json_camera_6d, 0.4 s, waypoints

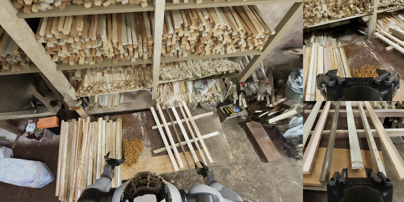R 387 520 1419, -18 -31 93, 97 -19 12, 44. L -255 382 1255, 11 -41 91, 98 18 -3, 102. Camera 1527, 1 -49 -87
{"right": {"position": [0.387, 0.520, 1.419], "rotation": [-0.144, -0.930, -0.339, 0.974, -0.194, 0.120], "gripper": 0.044}, "left": {"position": [-0.255, 0.382, 1.255], "rotation": [0.146, -0.896, -0.420, 0.984, 0.176, -0.035], "gripper": 0.102}}

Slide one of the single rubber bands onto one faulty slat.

{"right": {"position": [0.384, 0.511, 1.424], "rotation": [-0.143, -0.930, -0.337, 0.974, -0.193, 0.121], "gripper": 0.038}, "left": {"position": [-0.255, 0.382, 1.255], "rotation": [0.146, -0.896, -0.420, 0.984, 0.176, -0.035], "gripper": 0.102}}
